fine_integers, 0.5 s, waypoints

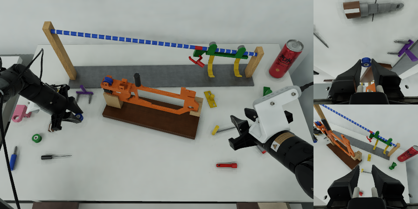R 249 -201 204, 76 26 -60, 41 -91 12, 31. L 329 260 53, 1 -39 -92, 100 1 1, 24. Camera -4 -7 705, 50 2 -87, 1 -100 -1
24942,-20096,20367,-26581,-6515,-13636,3088,32912,25977,5270,19950,20021,-3880,2446

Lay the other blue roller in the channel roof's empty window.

24945,-20112,20352,-26608,-6523,-13613,2981,39213,23384,13695,20134,15533,1749,1822
